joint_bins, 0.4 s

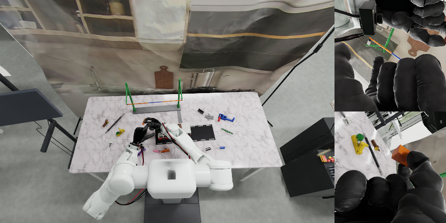R joints -69 -87 47 -78 36 25 0, 469 188 197, 19 86 47, -46 -35 82, 11, tips 9 -152 193, -4 -157 183, -12 -132 120, 20 -127 119, 24 -145 107. L joints 121 -50 -79 -117 43 -13 33, 362 120 258, 27 -96 -11, 92 22 33, 47, tips -26 129 213, -15 180 199, -15 134 118, 3 130 110, 11 131 104. Camera -185 2 1382, 52 1 -85, -2 -100 -2

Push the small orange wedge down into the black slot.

128 128 128 128 128 128 128 0 128 128 128 128 128 128 128 128 128 128 128 128 128 128 128 134 108 130 137 95 123 137 116 128 128 128 128 128 128 128 128 128 128 128 128 128 128 128
